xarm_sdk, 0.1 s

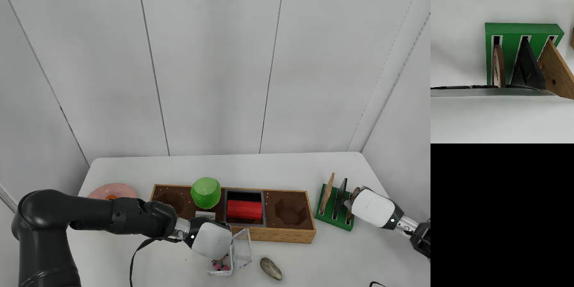R 503 -432 100, 53 -10 -84, 38 92 13, 5, tips -56 140 170, -51 167 164, -41 122 106, -58 127 97, -85 124 93. L 398 32 95, 61 -17 -77, -49 -85 -19, 17, tips -6 134 183, -6 172 179, 5 124 115, 24 129 113, 45 130 116. Camera 13 36 834, 74 -1 -68, -2 -100 -1
right.set_servo_cartesian([502.9, -431.9, 100.4, 171.4, 31.7, 152.8])
right.set_gripper_position(48)
right.move_thumb(-56.1, 139.7, 169.6)
right.move_index(-51.2, 167.0, 163.6)
right.move_middle(-40.7, 122.1, 105.8)
right.move_ring(-58.4, 126.7, 97.0)
right.move_little(-85.2, 123.8, 92.6)
left.set_servo_cartesian([398.3, 31.7, 94.5, -165.9, -37.0, -38.5])
left.set_gripper_position(156)
left.move_thumb(-5.9, 133.8, 183.4)
left.move_index(-5.8, 171.5, 178.9)
left.move_middle(4.7, 123.7, 114.7)
left.move_ring(23.5, 129.5, 112.7)
left.move_little(44.6, 130.0, 116.3)

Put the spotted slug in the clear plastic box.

right.set_servo_cartesian([501.9, -432.4, 99.0, 172.2, 31.5, 153.1])
right.set_gripper_position(142)
right.move_thumb(-56.7, 137.8, 170.3)
right.move_index(-51.8, 169.4, 164.3)
left.set_servo_cartesian([408.2, 42.3, 109.5, -168.1, -35.8, -33.1])
left.set_gripper_position(268)
left.move_thumb(-5.7, 131.4, 184.3)
left.move_index(-5.7, 174.0, 179.6)
